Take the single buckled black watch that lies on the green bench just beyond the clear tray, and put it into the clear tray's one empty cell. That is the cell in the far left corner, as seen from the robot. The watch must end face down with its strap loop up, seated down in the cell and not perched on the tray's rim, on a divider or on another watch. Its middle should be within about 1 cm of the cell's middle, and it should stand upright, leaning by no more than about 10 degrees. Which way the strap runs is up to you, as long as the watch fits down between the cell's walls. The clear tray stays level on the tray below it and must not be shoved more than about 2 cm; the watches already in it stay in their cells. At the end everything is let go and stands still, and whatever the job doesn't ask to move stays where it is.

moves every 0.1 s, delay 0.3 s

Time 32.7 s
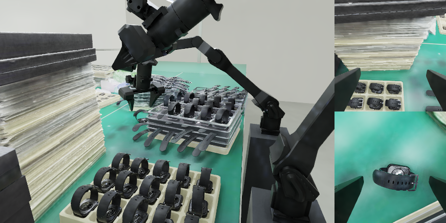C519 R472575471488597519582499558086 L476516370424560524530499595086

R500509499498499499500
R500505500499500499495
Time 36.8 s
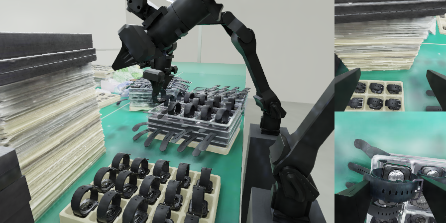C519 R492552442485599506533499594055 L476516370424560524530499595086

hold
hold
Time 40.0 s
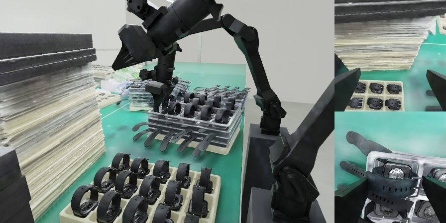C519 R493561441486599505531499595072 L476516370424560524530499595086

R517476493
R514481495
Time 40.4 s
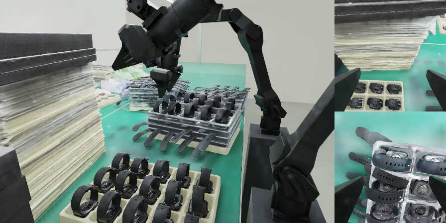C519 R498549439486599505531500595085 L476516370424560524530499595086

R503497499
hold
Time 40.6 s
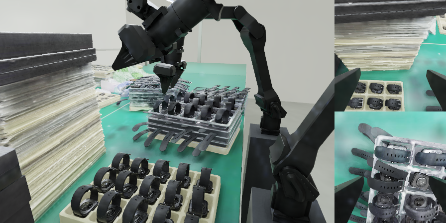C519 R501546438486599505531500595085 L476516370424560524530499595086

hold
hold
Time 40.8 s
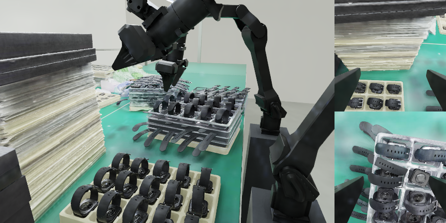C519 R502545438486599505531500595085 L476516370424560524530499595086

hold
hold
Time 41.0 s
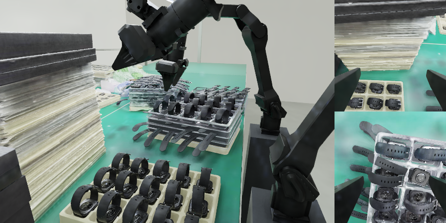C519 R502545438486599504531500595085 L476516370424560524530499595086

hold
hold
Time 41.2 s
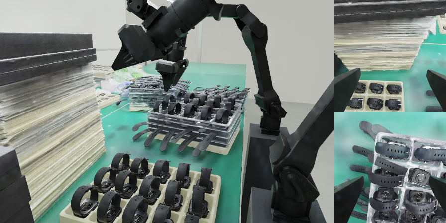C519 R502545438486599504531500595085 L476516370424560524530499595086

hold
hold
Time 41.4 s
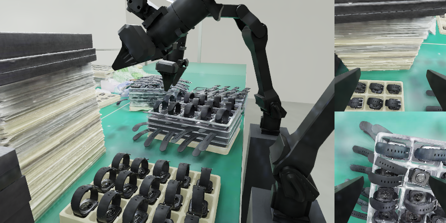C519 R502545438486599504531500595085 L476516370424560524530499595086

hold
hold
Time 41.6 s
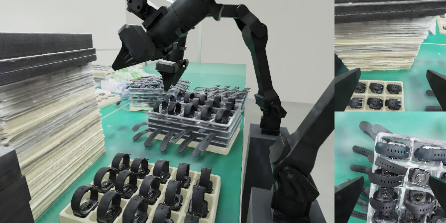C519 R502545438486599504531500595085 L476516370424560524530499595086

hold
hold
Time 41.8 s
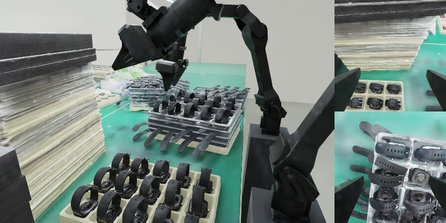C519 R502545438486599505531500595085 L476516370424560524530499595086

done
